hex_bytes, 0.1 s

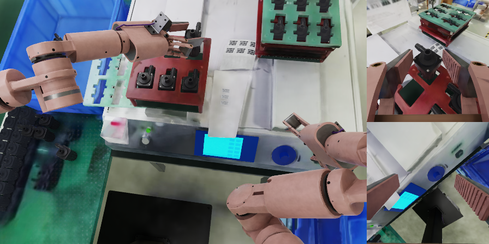R 239 620 157, 5 96 29, 62 19 -76, 81. L -18 513 400, 67 55 49, 59 1 -81, 49. Camera 875, -7 94 33, 100 7 0

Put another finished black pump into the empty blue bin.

80080080080080080000085974E7708018197ECEC1
